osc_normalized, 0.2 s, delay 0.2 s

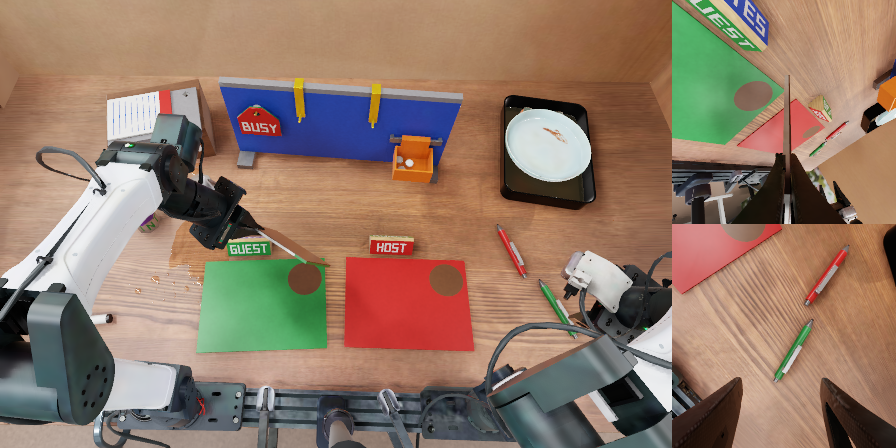R 144 -390 154, 34 13 -93, 78 -58 20, 54. L 268 134 156, 6 -58 -81, 76 -50 41, 5. Camera -47 1 799, 45 0 -89, 1 -100 1

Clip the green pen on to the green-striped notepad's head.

[-0.084, -0.088, -0.199, 0.131, -0.008, -0.253, -0.15, -0.004, 0.001, 0.000, -0.003, -0.002, 0.001, 1.00]
